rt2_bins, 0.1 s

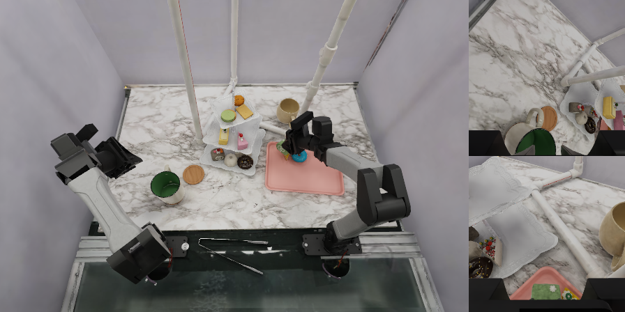R 369 -171 84, 60 59 -55, 64 -76 -11, 26. L 210 344 243, 68 -23 -69, 31 -77 56, 32. Camera -167 42 961, 49 -1 -87, -1 -100 0

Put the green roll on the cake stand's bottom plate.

0 128 135 126 134 124 140 189 128 128 128 128 128 128 144
